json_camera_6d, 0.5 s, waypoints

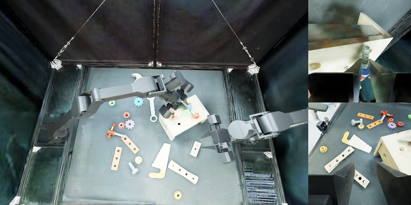R 204 164 695, -70 39 59, -20 -91 36, 33. L 144 10 791, 69 35 64, 59 -78 -21, 8. Camera 889, 1 -37 -93
{"right": {"position": [0.204, 0.164, 0.695], "rotation": [-0.681, -0.131, -0.721, -0.205, -0.910, 0.359], "gripper": 0.033}, "left": {"position": [0.144, 0.010, 0.791], "rotation": [-0.419, -0.524, 0.742, 0.593, -0.777, -0.213], "gripper": 0.008}}

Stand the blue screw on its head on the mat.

{"right": {"position": [0.204, 0.164, 0.695], "rotation": [-0.682, -0.131, -0.720, -0.205, -0.910, 0.359], "gripper": 0.034}, "left": {"position": [0.140, -0.003, 0.757], "rotation": [-0.366, -0.572, 0.734, 0.581, -0.756, -0.300], "gripper": 0.005}}
